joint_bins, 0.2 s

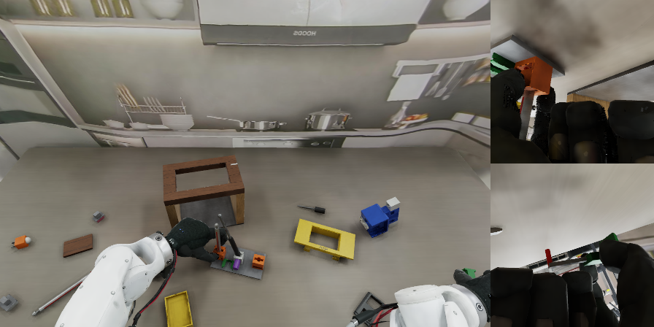R joints -96 -90 111 -87 -48 44 -27, 390 -521 74, 84 -23 -50, 29 96 4, 12, tips -13 -137 174, -15 -162 174, -15 -132 119, 0 -126 108, 13 -127 98. L joints 86 -80 -81 -78 82 -35 -8, 461 63 35, -16 -72 -68, 98 -20 -2, 21, tips -8 139 188, -8 170 182, -9 142 118, 2 139 106, 16 129 87. Camera 96 -6 694, 72 1 -69, 3 -100 1

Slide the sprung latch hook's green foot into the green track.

110 131 125 115 121 105 130 0 128 128 128 128 128 128 128 128 128 128 128 128 128 128 128 128 128 128 128 128 128 128 36 128 128 128 128 128 128 128 128 128 128 128 128 128 128 128
